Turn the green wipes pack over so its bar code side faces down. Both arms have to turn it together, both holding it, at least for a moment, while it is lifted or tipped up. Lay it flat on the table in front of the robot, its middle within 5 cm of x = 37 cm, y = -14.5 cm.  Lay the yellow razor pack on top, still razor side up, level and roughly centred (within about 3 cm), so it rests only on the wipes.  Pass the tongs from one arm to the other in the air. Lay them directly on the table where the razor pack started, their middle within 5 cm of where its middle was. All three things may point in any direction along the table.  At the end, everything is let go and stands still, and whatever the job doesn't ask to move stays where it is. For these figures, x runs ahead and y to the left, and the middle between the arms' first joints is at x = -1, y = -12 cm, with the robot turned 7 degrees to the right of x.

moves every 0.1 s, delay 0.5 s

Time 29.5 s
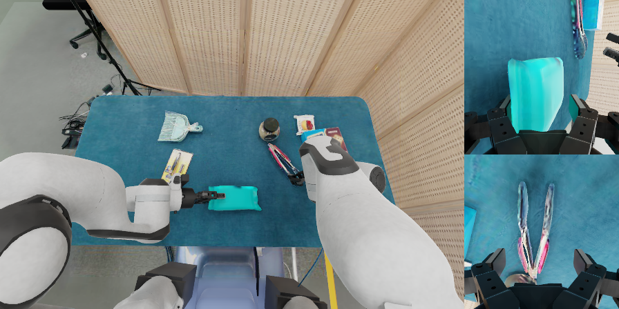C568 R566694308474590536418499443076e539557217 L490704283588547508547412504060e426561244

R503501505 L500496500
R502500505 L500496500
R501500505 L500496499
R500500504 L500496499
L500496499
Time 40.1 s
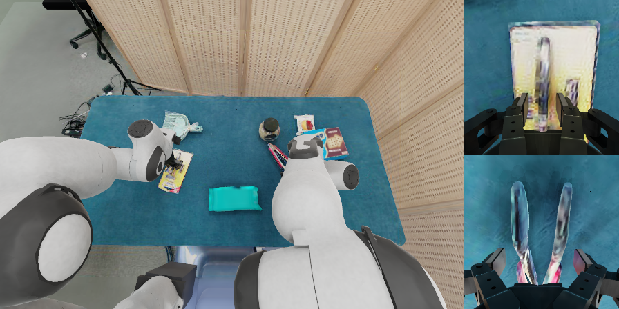C568 R564712315477591535416500446076e527573232 L436711319500600499596500470032e431562245

R500500500500499499460 L500500501500501500486
R500501500500499499460 L500501501500501500489
R500501499500499499460 L500501501500501500489
R500501499500500499460 L500501501500501500489
hold
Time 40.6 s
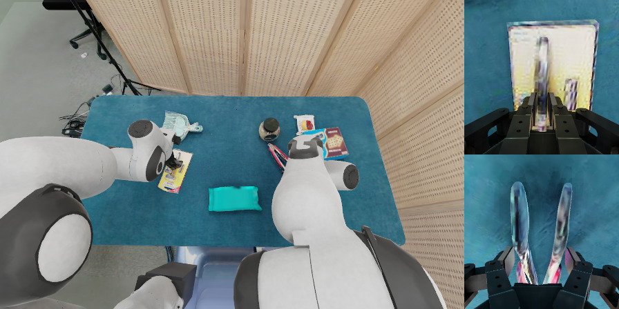C568 R564712315477591535416500446053e527573232 L436711319500600499595500470012e431562245

hold
hold
hold
R500489500 L501488500
R500478500 L502475500
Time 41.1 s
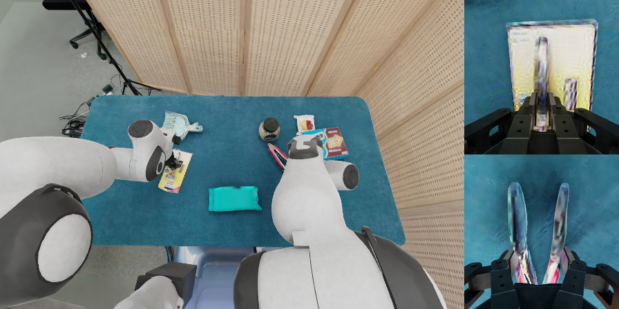C568 R564712315477591535416500446048e527573232 L436711319500600499595500470011e431562245

R499456500500498501490 L517457493500511500490
R498437500500496502490 L532442486501521499490
R493425500499480502490 L554448473501532499490
R489421499499466503490 L569461461501538499490
R481430500500460505490e550462464 L577479452500539499490
R477440502500459506490e543474475 L580492449500538498490
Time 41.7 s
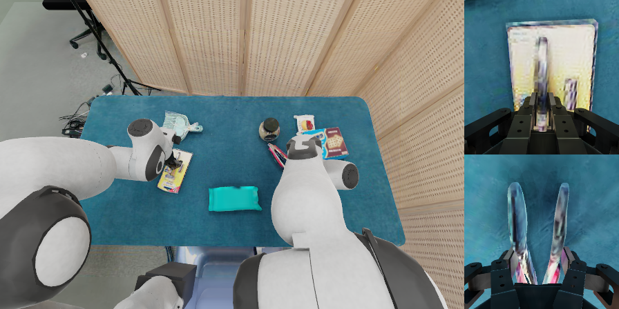C568 R564710315479591535417502445048e528571230 L436709319499600498595500468011e431560243

R478457505501467506490 L581499451499538498490
R481470508501474505490 L580500454500537498490
R491484507500484502490 L579501458500538498490
R497494504499491500490 L578501460501540497490
R501498503499496500490 L569506465501535498490
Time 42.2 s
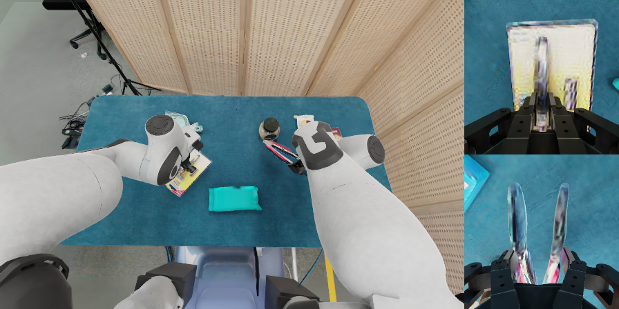C568 R562686316470593524441502419048e538558218 L458694311498600500571501430011e437553229

R503499502 L560513470501530498490
R504499502 L543520479501522498490
R504499502 L531528487500517497490
R504499503 L518531494499510497490
R503499503 L510532499498505497490
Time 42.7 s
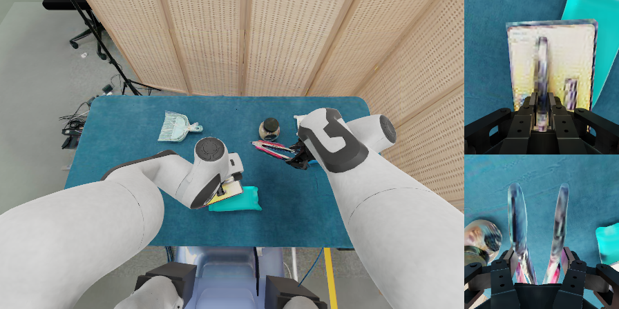C568 R555677317461590517464502407048e544555214 L489694293498600499526499403011e445551224

R502501503 L507524502499501497490
R501502502 L506517504
R500503501 L507510505
R501503500 L508507505
R501503500 L508506504
